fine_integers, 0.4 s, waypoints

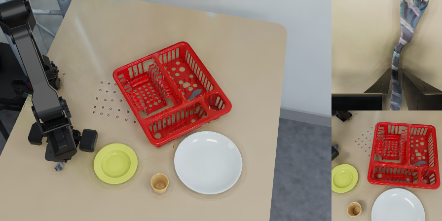R 127 -208 17, -1 3 -100, -100 -1 1, 10. Camera 490 -685 1133, -8 50 -86, 99 15 0
12713,-20831,1712,-22203,22059,407,952

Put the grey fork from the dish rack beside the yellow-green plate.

12697,-20804,1533,-22186,22068,432,2580
